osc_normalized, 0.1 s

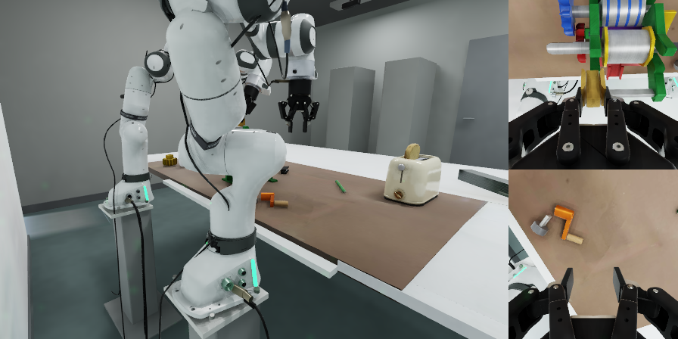R 339 -315 269, 1 2 -100, 91 -42 0, 51. L 400 103 293, -48 0 -88, -3 -100 2, 28. Camera -346 -914 327, 62 75 -22, 77 -64 0

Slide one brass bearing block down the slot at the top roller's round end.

[-0.001, 0.002, -0.002, -0.002, 0.001, -0.005, -0.17, -0.001, 0.000, -0.018, 0.000, 0.000, 0.000, 1.00]
